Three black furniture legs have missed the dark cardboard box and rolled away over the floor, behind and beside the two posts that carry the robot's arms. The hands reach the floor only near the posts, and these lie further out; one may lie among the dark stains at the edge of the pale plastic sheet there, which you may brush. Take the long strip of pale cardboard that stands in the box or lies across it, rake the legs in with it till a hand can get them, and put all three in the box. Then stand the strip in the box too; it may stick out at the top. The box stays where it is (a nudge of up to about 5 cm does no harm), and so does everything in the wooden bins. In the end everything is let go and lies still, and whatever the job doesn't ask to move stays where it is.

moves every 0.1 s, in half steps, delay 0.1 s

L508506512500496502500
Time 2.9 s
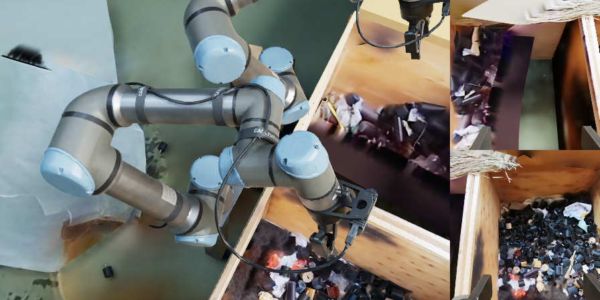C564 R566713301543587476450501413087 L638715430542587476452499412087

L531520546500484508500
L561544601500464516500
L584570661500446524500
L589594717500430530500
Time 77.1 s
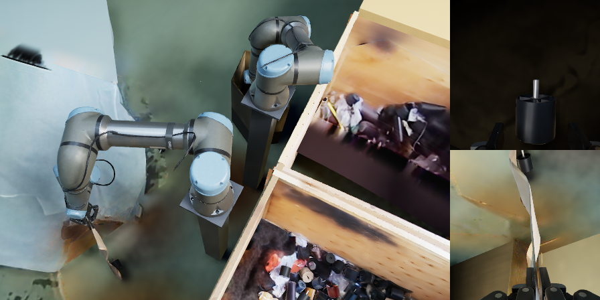C564 R353936363525577441590504543007 L570999574492598480490519598065

R522494522
R518494520502500498493
R520494520
R518494520504500498493
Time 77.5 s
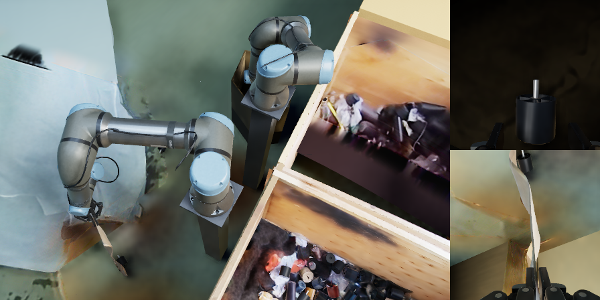C564 R358935367526577442590502543007 L570999574492598480490519598065

R522496522
R522496522502500498493
R524496522502500498493
R518494518
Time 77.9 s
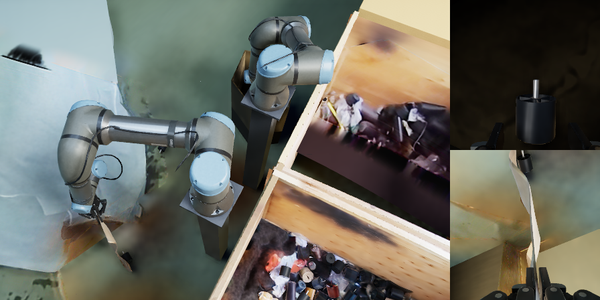C564 R362935370527577443590500543007 L570999574492598480490519598065

R520494518
R520496518502500498492
R522496522
R522496522
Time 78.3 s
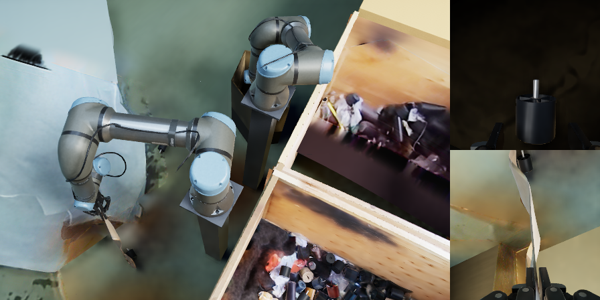C564 R367935374529578444590498543007 L570999574492598480490519598065

R524496522502500498493
R520496518
R518496518
R520496520502500498492
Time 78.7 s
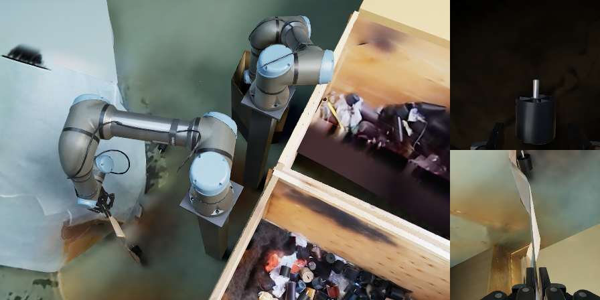C564 R371935377530578445590496543007 L570999574492598480490519598065

R522496522
R522496522
R524496522502500498493
R518496520
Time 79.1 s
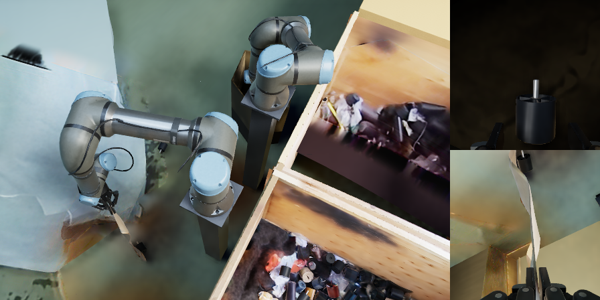C564 R376935380531578445590495543007 L570999574492598480490519598065

R520496518
R520496518502500498492
R524496522
R522496522
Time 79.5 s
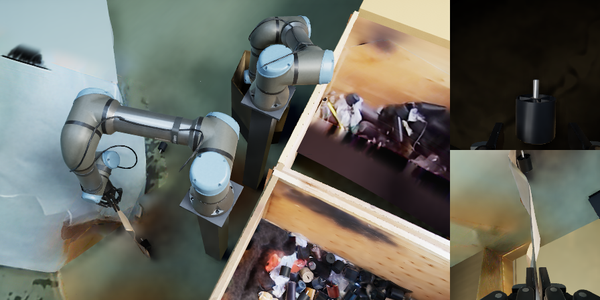C564 R380934384532578446590493543007 L570999574492598480490519598065

R524496522502500498492
R518496518
R518496520
R520498520502502498493
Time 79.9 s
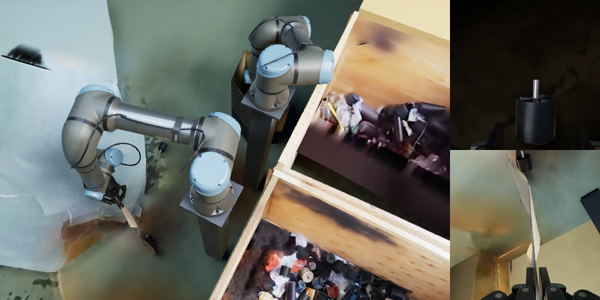C564 R385934387533578447590491543007 L570999574492598480490519598065

R522498522
R524498522
R524496522502500498492
R520496520
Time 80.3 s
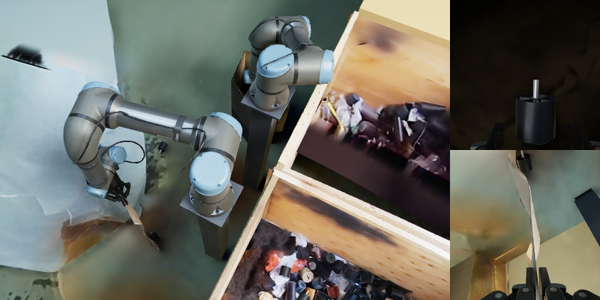C564 R389934391534578448590489542007 L570999574492598480490519598065

R518496518
R520498520502500498493
R522498522
R524498522
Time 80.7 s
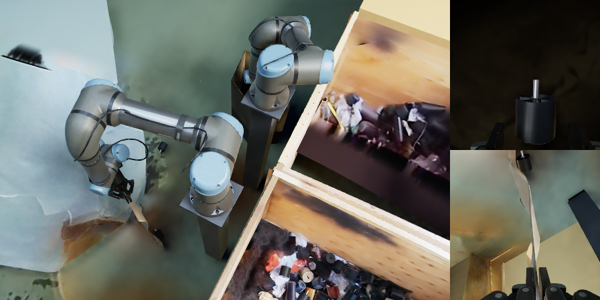C564 R393934394535578449590487542007 L570999574492598480490519598065

R524498522502500498493
R520498518
R518498518
R522498520502500498493
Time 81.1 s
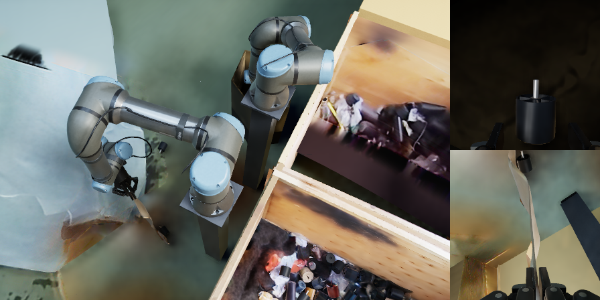C564 R398935397537578450589485542007 L570999574492598480490519598065

R522498524
R524498522
R524498520502500498492
R520498518
